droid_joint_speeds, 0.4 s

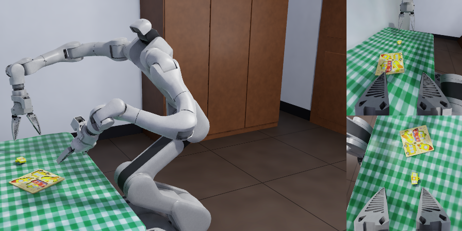R joints 35 -59 -95 -83 10 -7 78, 542 -288 126, -5 17 -99, 97 26 0, 119. L joints 62 53 -3 -137 -18 52 -56, 404 100 132, 26 -65 -71, -93 -37 0, 119. Base. Camera 716 1759 839, -42 -86 -30, -90 44 0

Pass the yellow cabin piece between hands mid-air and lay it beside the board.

[0.00, 0.00, 0.00, 0.00, 0.00, 0.00, 0.00, 0.01, 0.00, 0.00, 0.00, 0.00, 0.00, 0.00, 0.00, 0.01, 0.051, 0.010, 0.000]
